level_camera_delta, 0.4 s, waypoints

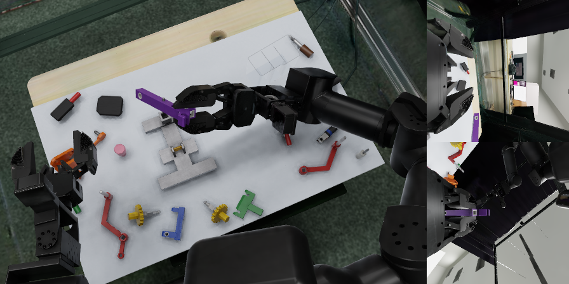R -59 781 288, -89 -37 -27, 6 -67 74, 20. L -317 806 251, -25 28 93, 97 -1 26, 82. Camera 1046, 1 96 28, 100 -1 0

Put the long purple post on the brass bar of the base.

R500520501500500500480 L526500507488525516461
